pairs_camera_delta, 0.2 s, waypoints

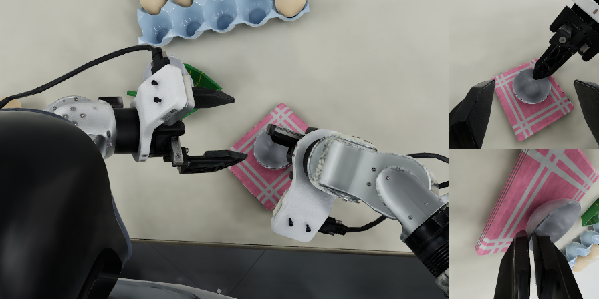R 87 2 757, -18 -9 98, -92 -34 -20, 4. L 7 -23 698, 94 -5 33, 20 88 -44, 67. Camera 727, -24 -38 -89

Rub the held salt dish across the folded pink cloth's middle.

R: position x=+27 y=+4 z=-5 rotation rx=-1.1 ry=+1.1 rz=+0.2 grip=-4 | L: position x=+0 y=+0 z=+0 rotation rx=+0.1 ry=+0.0 rz=-0.1 grip=+1
